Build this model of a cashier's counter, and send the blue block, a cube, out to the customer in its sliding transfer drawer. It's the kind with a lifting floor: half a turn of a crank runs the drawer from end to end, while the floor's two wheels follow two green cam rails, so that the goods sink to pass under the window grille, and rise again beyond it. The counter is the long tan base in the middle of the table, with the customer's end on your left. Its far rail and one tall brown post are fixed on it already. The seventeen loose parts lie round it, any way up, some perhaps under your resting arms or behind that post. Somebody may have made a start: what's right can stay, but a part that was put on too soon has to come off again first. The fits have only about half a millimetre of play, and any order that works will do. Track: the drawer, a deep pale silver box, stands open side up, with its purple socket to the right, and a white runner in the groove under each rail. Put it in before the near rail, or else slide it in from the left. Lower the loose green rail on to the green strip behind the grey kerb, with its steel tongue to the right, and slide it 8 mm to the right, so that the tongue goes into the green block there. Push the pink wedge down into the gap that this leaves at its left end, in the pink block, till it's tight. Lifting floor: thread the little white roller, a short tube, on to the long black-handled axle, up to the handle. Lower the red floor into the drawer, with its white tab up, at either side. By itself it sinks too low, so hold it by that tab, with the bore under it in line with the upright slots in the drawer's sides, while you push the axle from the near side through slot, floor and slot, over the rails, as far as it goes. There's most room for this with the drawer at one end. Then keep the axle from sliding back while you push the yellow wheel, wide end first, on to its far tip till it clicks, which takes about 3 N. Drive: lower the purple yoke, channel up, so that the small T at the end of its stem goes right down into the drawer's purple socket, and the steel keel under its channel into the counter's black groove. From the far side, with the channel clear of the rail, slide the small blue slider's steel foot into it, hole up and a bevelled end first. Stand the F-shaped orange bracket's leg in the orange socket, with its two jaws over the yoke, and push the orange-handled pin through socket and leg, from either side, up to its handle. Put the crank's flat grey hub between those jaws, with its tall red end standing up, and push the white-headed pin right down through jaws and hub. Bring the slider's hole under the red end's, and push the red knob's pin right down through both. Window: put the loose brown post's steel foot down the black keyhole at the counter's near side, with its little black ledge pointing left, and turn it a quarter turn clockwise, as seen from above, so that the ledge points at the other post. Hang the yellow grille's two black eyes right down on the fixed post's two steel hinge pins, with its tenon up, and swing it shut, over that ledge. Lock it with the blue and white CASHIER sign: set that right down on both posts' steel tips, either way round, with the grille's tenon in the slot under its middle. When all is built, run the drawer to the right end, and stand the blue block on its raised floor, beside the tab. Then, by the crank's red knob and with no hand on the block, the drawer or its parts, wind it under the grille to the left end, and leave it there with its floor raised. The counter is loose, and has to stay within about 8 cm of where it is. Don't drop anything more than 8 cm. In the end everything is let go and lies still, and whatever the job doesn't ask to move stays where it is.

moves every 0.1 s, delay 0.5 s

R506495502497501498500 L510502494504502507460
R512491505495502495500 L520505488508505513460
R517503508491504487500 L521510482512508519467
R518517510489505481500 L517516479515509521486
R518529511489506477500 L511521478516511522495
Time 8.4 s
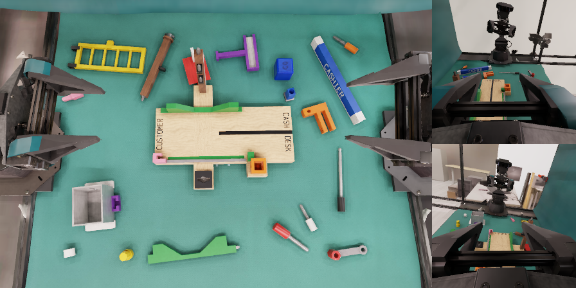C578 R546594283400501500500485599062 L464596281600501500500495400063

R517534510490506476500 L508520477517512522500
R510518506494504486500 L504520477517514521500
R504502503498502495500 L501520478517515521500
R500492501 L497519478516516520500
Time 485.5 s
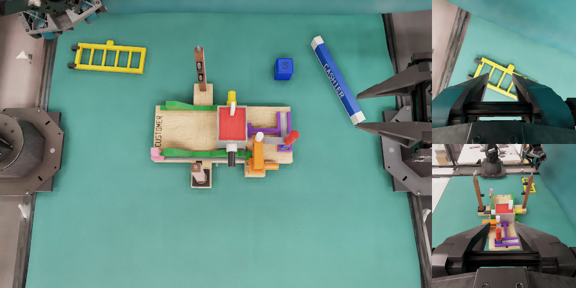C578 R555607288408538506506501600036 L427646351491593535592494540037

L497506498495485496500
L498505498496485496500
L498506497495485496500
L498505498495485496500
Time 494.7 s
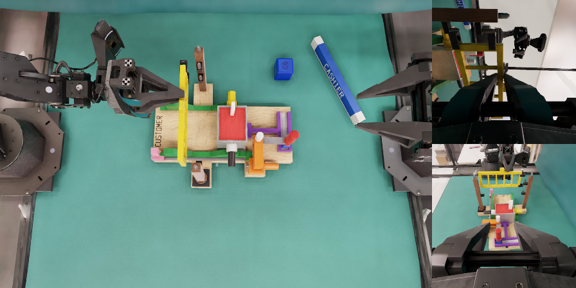C578 R555607288408538506506501600036 L491620299600504497504400502009

L501498501
hold
hold
hold
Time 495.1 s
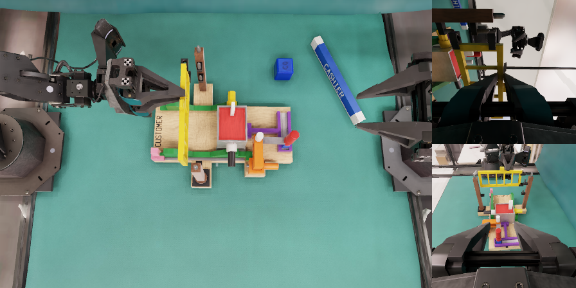C578 R555607288408538506506501600036 L491619299600502496502400501009

L506499501
L511498503
L513499503
L511500501499501501492
L508503500
L506505499498501502492
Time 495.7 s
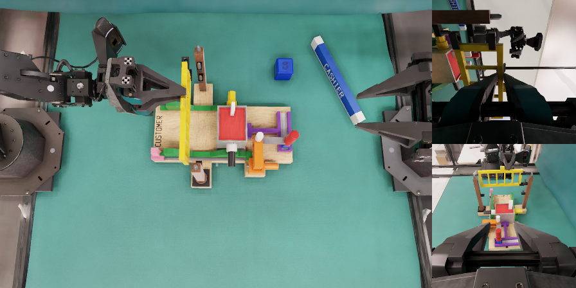C578 R555607288408538506506501600036 L492618300600501497501400500009

L504506498
L502506498
L501504498
L501503498
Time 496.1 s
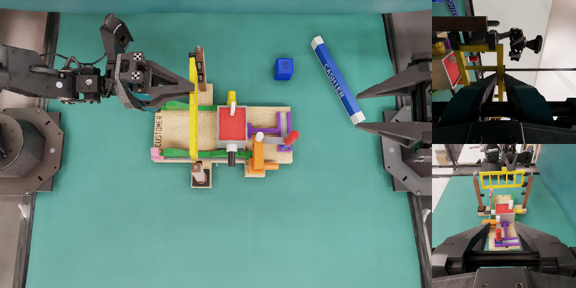C578 R555607288408538506506501600036 L496617301600501497501400500009

L501504498
L501503498
L501504497
L500504497
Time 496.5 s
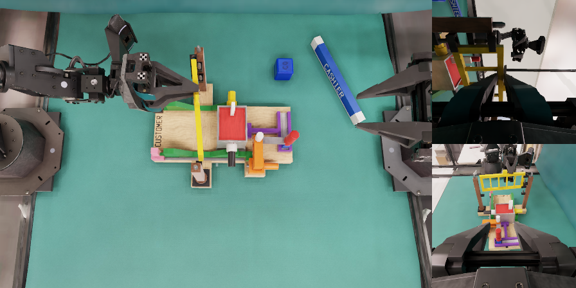C578 R555607288408538506506501600036 L497619301600503497503400501008

L500504497
L500504497
L500505497
L500506497
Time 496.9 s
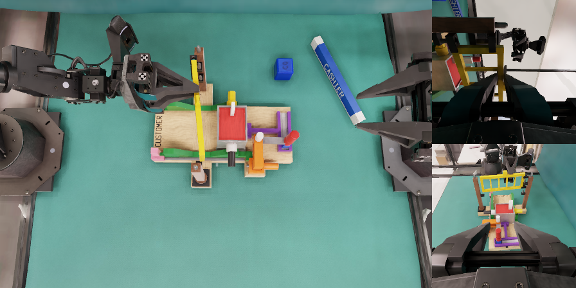C578 R555607288408538506506501600036 L497620301600502497502400501008

L500506497
L499507498
L499509497
L499509497
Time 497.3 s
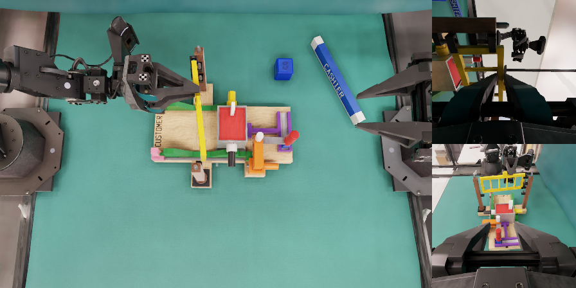C578 R555607288408538506506501600036 L497620301600502497502400501008

L499510497
L499511497
L498506497
L498505497
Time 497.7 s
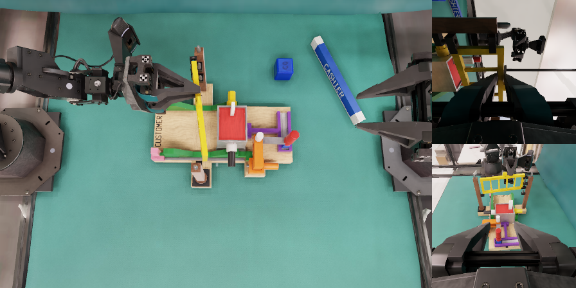C578 R555607288408538506506501600036 L497620301600501497501400501008

L498504497
L498505497
L498504496
L498505497
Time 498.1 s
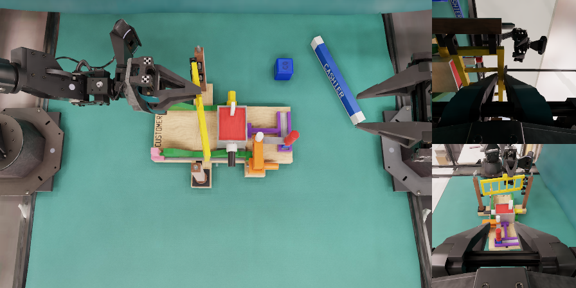C578 R555607288408538506506501600036 L498622301600501497501400501008

L498504497
L498503497
L498502497
L499501498
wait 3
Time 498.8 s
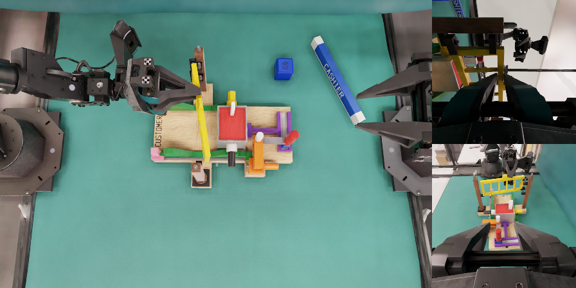C578 R555607288408538506506501600036 L498622301600502497502400501008

L503507502499504498492
L507515504498509497492
L503507504499511494492
L498499503499512493492
L497498503499507495492
L499501504500503498492
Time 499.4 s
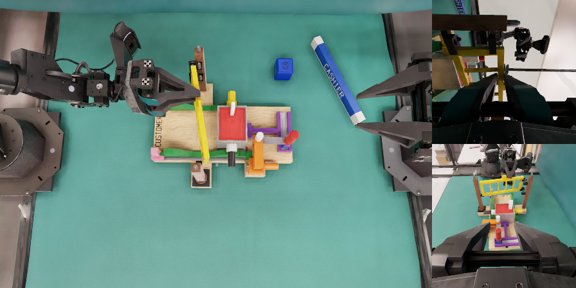C578 R555607288408538506506501600036 L497624300600503495503400502008

L501501503
L502501504
L502500505
L502501504
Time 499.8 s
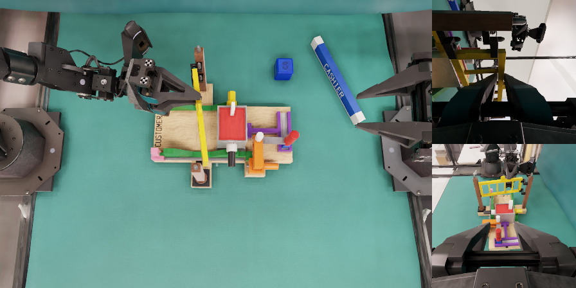C578 R555607288408538506506501600036 L498624299598494482495400503009

L502501504
L501501503
L501500503
L501500503
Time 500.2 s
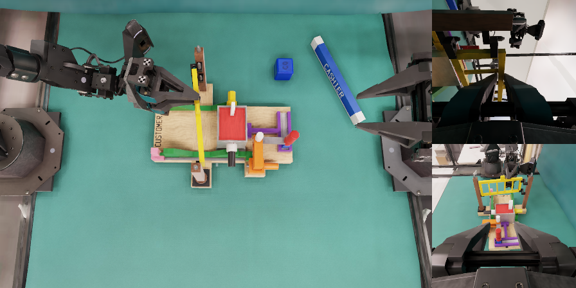C578 R555607288408538506506501600036 L497624299598493480494400503009

L501500503
L500500504
L500501503
L500501503
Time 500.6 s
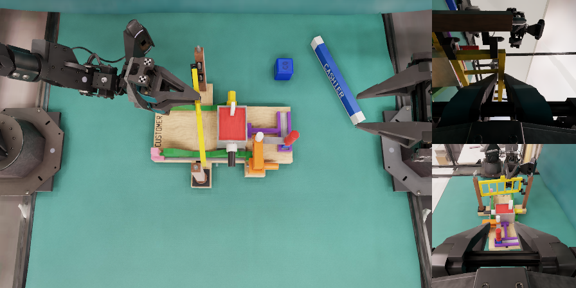C578 R555607288408538506506501600036 L498624299598493479493400503009

L500500502
L499501502
L499501502
L499501502
L499501502
hold
L500501502
hold
L499496501500500499492
L499492499501500498492
L500491501500500499492
L500492500500500500492
L500491498
L500489497
L500487496
L500484496502501497492
L499483495502502497492
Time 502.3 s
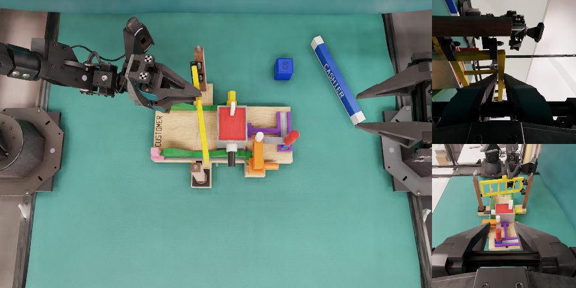C578 R555607288408538506506501600036 L498623301598493481494400504009

L499482495502502497492
L500483495502502497492
L500485495502501497492
L499485495502501497492
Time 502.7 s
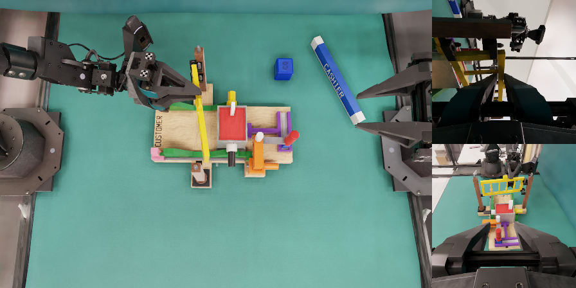C578 R555607288408538506506501600036 L498623301598495482496400505009

L499483496502501496492
L499486495502502497492
L499487496502502497492
L500489495502502497492
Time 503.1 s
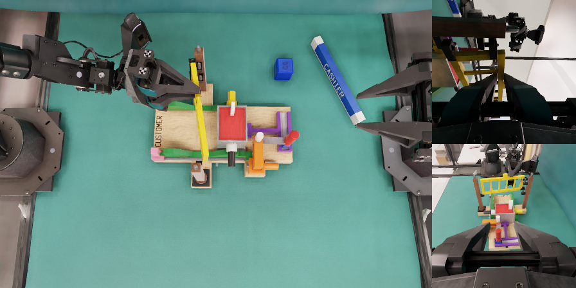C578 R555607288408538506506501600036 L498622301598496482497400505009

L500489495502502497492
L500489494502502497492
L500490495502501497492
L501491495502502497492
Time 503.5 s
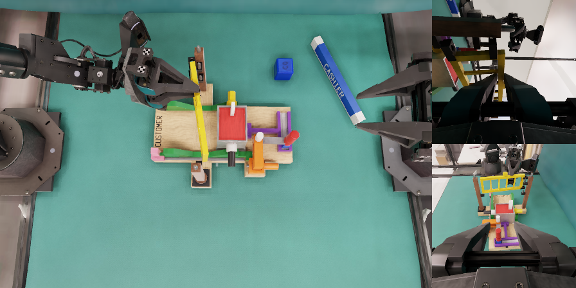C578 R555607288408538506506501600036 L497621301598496482497400505008

L501495495
L501496495
L500498497
L500499498
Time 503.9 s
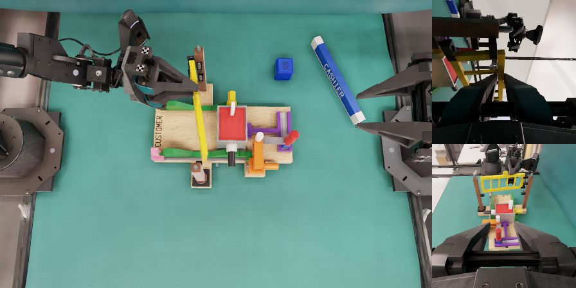C578 R555607288408538506506501600036 L497620301598496482497400505008

L500500498
L500499497
hold
hold
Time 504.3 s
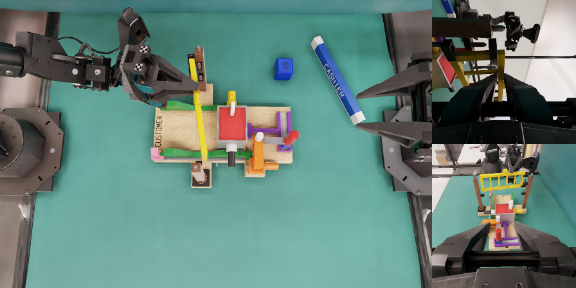C578 R555607288408538506506501600036 L497618301598494481495400504008

hold
hold
hold
L495501500
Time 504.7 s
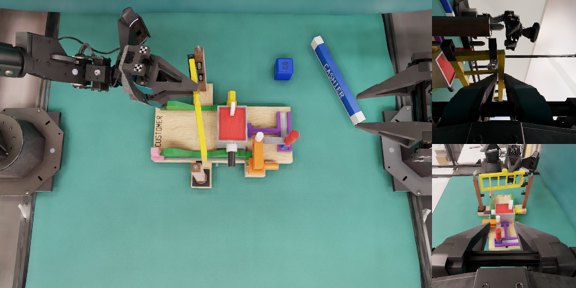C578 R555607288408538506506501600036 L497618300598494480494400504008

L490501498
L487501499
L486503500
L489504504
L491504505
L494505505
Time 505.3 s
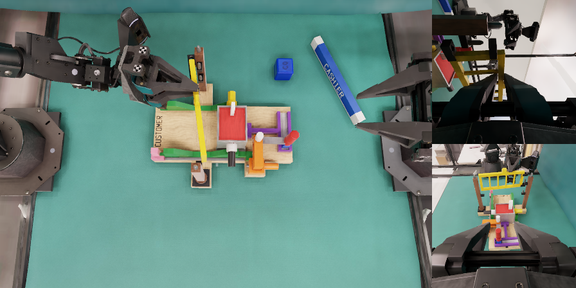C578 R555607288408538506506501600036 L497617300598493480494400503008

L495505504
L496504503
L496505503498498502492
L497505503498498502492
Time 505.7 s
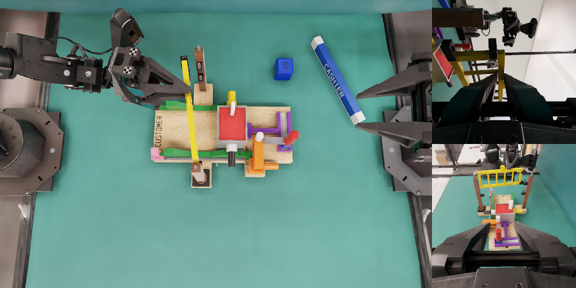C578 R555607288408538506506501600036 L494616299598493479493400502008

L497505502
L498505502
L499503502
L499502502
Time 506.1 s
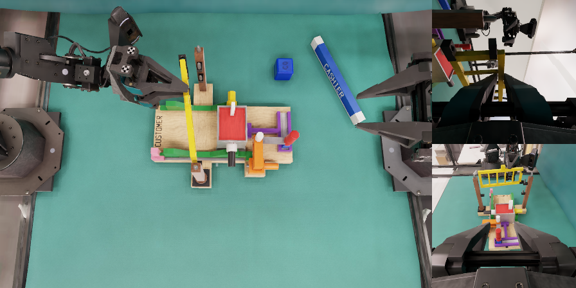C578 R555607288408538506506501600036 L493616300598493479493400502008

hold
hold
hold
hold
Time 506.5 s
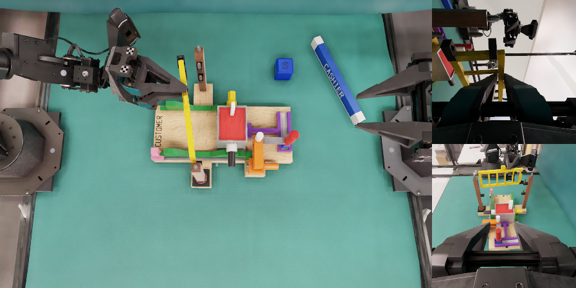C578 R555607288408538506506501600036 L493617300598494480494400503008

hold
L500500500501509498492
L501500499501517495492
L502498501502513495492
L502498500502507497492
L503498499501503498492
L503498499
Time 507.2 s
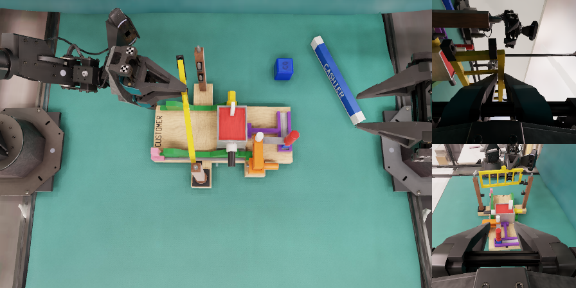C578 R555607288408538506506501600036 L492618300598494479495400504008

L503497500
L503498500
L503499500
L502498500
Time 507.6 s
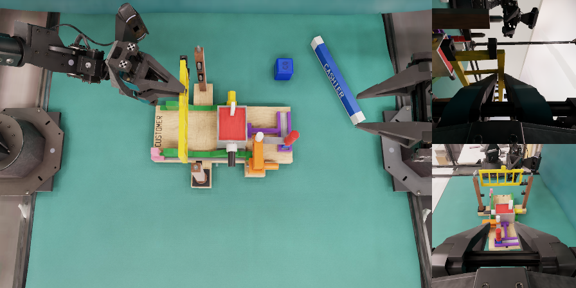C578 R555607288408538506506501600036 L492618299594491467492400504008

hold
hold
hold
hold
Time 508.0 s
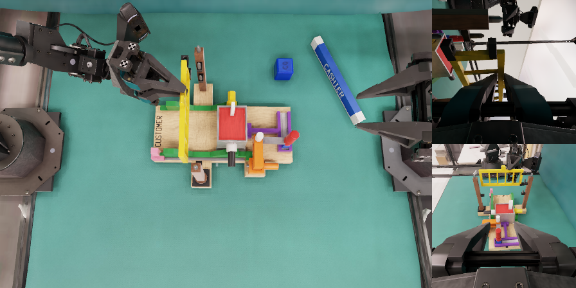C578 R555607288408538506506501600036 L492617299594490467491401504008

L505499500
L510499500
L512500499
L512500498500501501492
L509502498
L508504497499501502492
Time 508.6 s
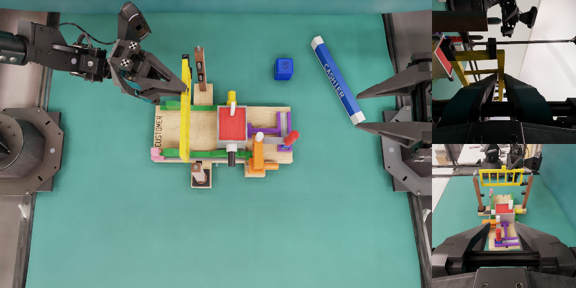C578 R555607288408538506506501600036 L493617300594490467490401504008

L505505498
L504504499
L502503499
L501503499
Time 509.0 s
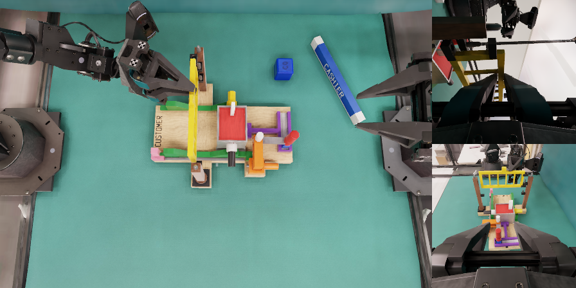C578 R555607288408538506506501600036 L496617300593490466490401503008

L501503499
L501502499
L500502499
L500502499
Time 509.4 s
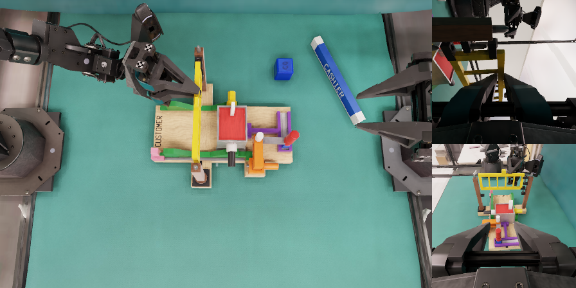C578 R555607288408538506506501600036 L498619299593491465492400504008

L500502499
L500502499
L500504499
L500504499
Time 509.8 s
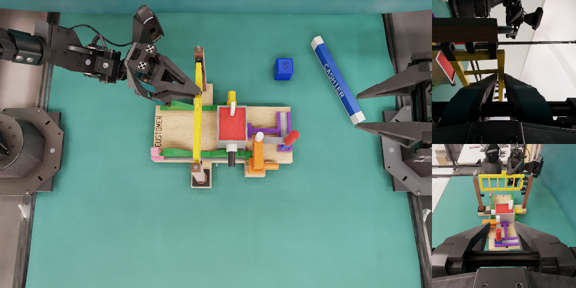C578 R555607288408538506506501600036 L498620299593491466492400504008

L500505499
L500506499
L500507500
L500507499
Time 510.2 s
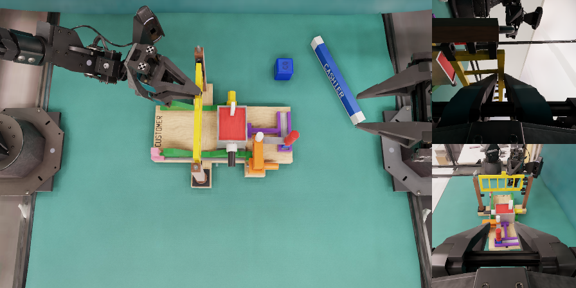C578 R555607288408538506506501600036 L498620299593490465491400504008

L500505499
L500505499
L500504499
L499502499500499500492
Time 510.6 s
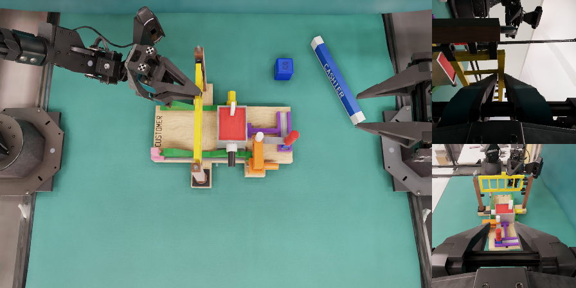C578 R555607288408538506506501600036 L498621299593490465491400504008

L499502499
L499502499
L499501499
L498502499
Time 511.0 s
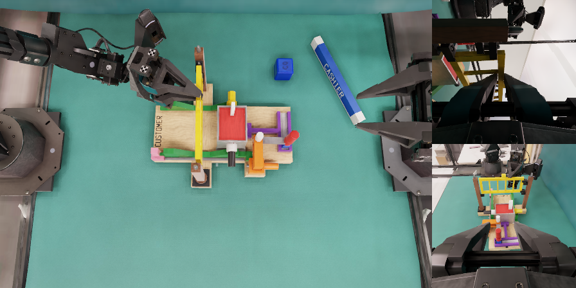C578 R555607288408538506506501600036 L498622299593491465491400504008

L498502499
L499502499
L499502498
hold
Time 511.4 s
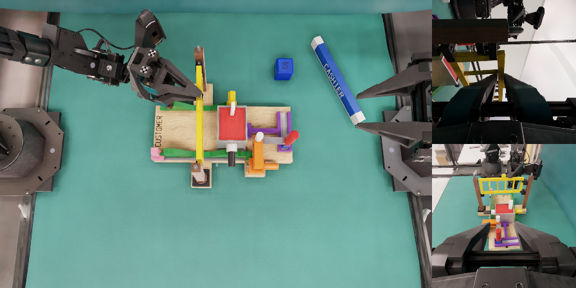C578 R555607288408538506506501600036 L499622299593490466491400504008

hold
hold
L500503500
L500506501500502501492
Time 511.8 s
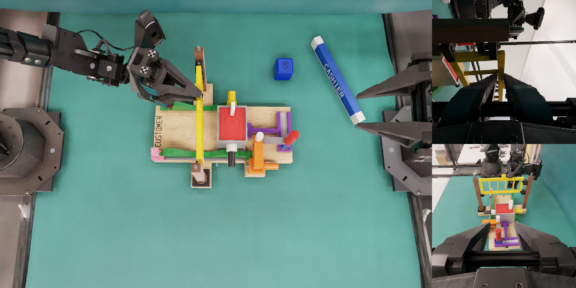C578 R555607288408538506506501600036 L499622299594490466491400504008

L499506502
L499503501500502500492
L500502501
L500502501
L501502501
L500502501
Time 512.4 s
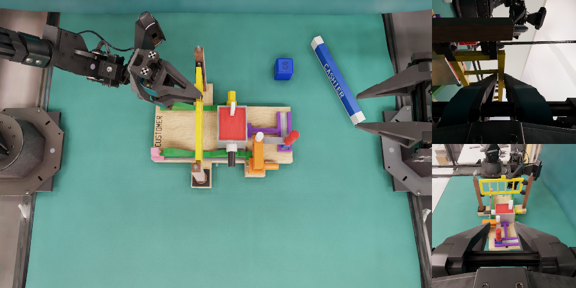C578 R555607288408538506506501600036 L498623299594491466492400504008

L501502501
L501502501
L501502501
L501502501
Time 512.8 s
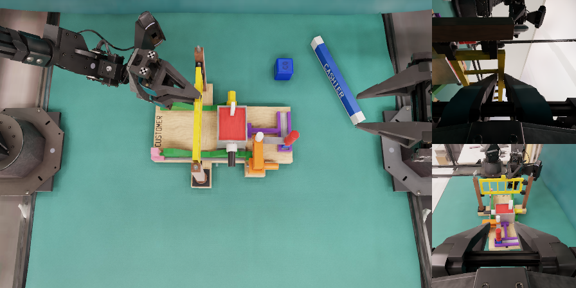C578 R555607288408538506506501600036 L498624299593490465491400504008

hold
hold
hold
L501501502
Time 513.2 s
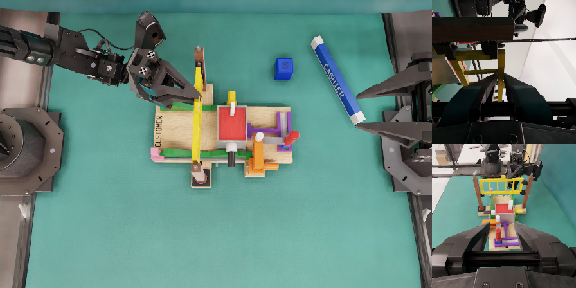C578 R555607288408538506506501600036 L498624299593490464491400504008

L501501502
L501500500
L502500498500498500492
hold
L501500498
hold
L499500498
hold
L499499498
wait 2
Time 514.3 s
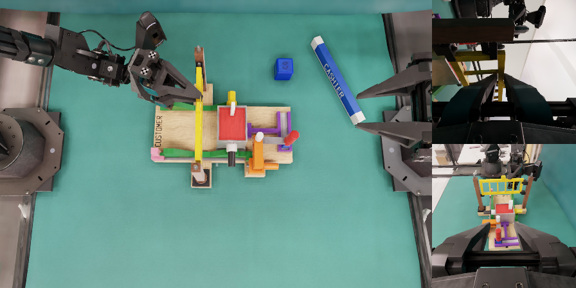C578 R555607288408538506506501600036 L498624299593490465491400503009

hold
hold
L499499500
L499500502500502500492
